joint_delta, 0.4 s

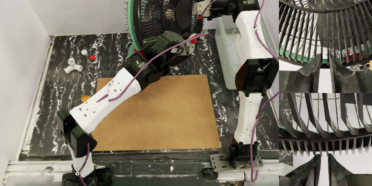R joints -5 129 137 -46 -37 -94, 606 -282 280, 68 54 -49, 58 1 82, 13. L joints -56 104 111 -35 -42 53, 376 -8 359, 93 -16 -33, -37 -24 -90, 13. Camera -171 63 942, 50 -1 -86, -11 -99 -5

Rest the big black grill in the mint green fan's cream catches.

R500497487506500501487 L511506491510500516487
